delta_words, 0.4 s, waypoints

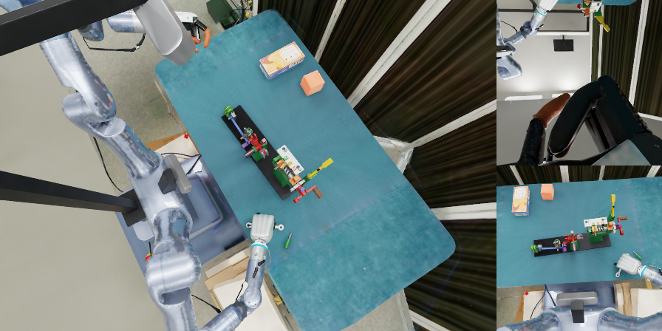R 49 1032 -4, -33 94 2, 6 0 100, 28, tips -37 93 115, -58 117 140, -43 77 79, -57 76 66, -73 78 56. L -145 649 527, 59 3 -81, 81 -1 59, 22, tips 13 95 118, 35 121 141, 30 83 80, 44 81 69, 59 84 56. Camera 1051, 0 97 24, 100 0 0

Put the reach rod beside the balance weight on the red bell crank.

R left 7 down 15 away 1 cw 1 tipleft 1 close 3t500500501i500500500 L tipaway 0 open 5t500500500i500499500
